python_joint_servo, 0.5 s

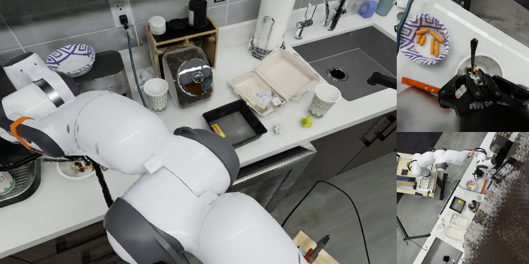R joints 5 48 0 -62 -1 98 -1, 701 70 58, -23 -2 -97, -10 99 0, 33. Camera 166 107 758, 42 -41 -81, -69 -72 0
arm.servo_j([0.096, 0.841, 0.006, -1.081, -0.012, 1.710, -0.010])
arm.gripper.move(0.033)

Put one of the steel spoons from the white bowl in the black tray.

arm.servo_j([0.093, 0.804, 0.007, -1.184, -0.016, 1.790, -0.025])
